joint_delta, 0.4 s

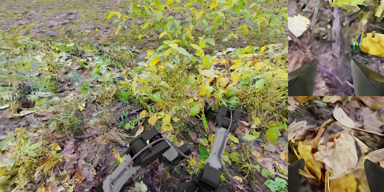R joints -37 162 106 15 -67 -37, 538 -451 38, 79 55 -26, 57 -82 -1, 82. L joints -68 132 69 -16 -45 -74, 237 -98 39, 70 14 -70, 20 -98 -1, 46. Camera -197 80 987, 71 -10 -69, -14 -99 0

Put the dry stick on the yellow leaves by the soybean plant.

R506512523468520483501 L517512501532504525499
